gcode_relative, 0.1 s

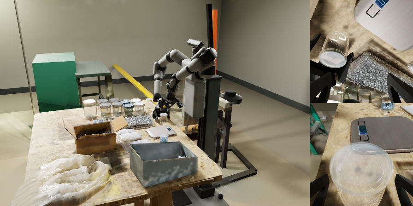R 222 -20 32, 8 95 -32, 100 -8 1, 84. L 236 57 140, 21 -27 -94, 80 60 0, 68. Camera 917 1698 831, -32 -88 -34, -94 34 0

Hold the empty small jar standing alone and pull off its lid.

T1 G91 G1 X0.0 Y0.0 Z0.0 A0.0 B0.0 C0.0 S83.9
T2 G91 G1 X-2.8 Y-6.3 Z-2.5 A0.0 B0.1 C-1.7 S69.6
